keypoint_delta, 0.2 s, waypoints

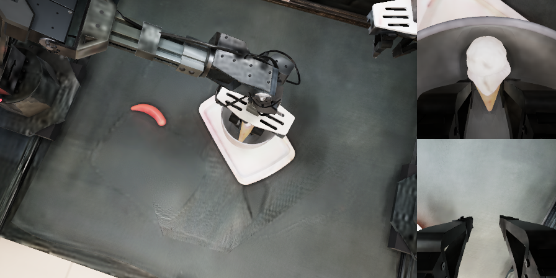R 346 570 314, 0 100 0, 100 0 -4, 30. L 83 688 197, 1 100 0, 87 -1 -49, 24. Camera 734, 0 97 24, 100 0 0

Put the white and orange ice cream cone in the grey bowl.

R500500500505500500496500500 L499504500475501514518500489
